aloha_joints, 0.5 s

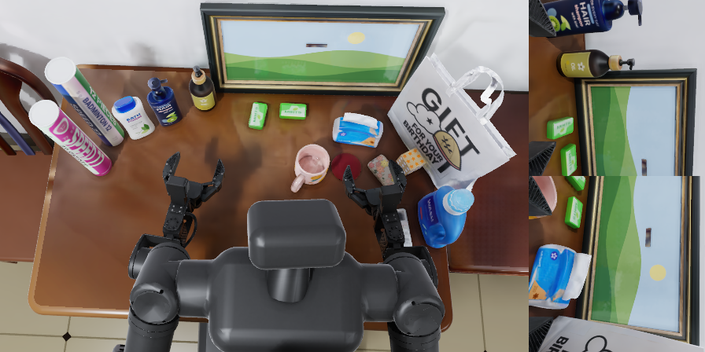R joints 47 -10 -6 -149 -9 25 5, 369 -227 182, 93 16 -32, 18 -98 3, 108. L joints 46 14 5 -147 14 22 -1, 368 224 185, 95 -15 -27, -15 -99 3, 108. Camera -47 36 1352, 29 1 -96, 4 -100 0
[0.811, 0.236, 0.095, -2.563, 0.242, 0.385, -0.017, 1.00, 0.822, -0.172, -0.111, -2.597, -0.156, 0.444, 0.084, 1.00]

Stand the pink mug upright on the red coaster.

[0.811, 0.236, 0.095, -2.563, 0.242, 0.385, -0.017, 1.00, 0.299, -0.631, -0.163, -2.653, -0.479, 1.229, 0.317, 0.88]
